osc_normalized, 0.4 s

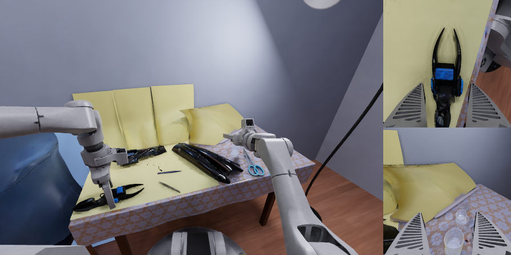R 517 -222 126, 91 3 -42, 2 -100 -3, 119. L 200 359 26, -1 1 -100, -87 -49 1, 103. Base. Camera -241 24 571, 89 0 -46, 0 -100 0

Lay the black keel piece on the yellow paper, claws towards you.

[0.000, 0.000, 0.000, 0.000, 0.000, 0.000, -0.98, 0.020, -0.002, -0.007, 0.000, -0.015, -0.001, -0.38, 0.000, 0.000, 0.000]
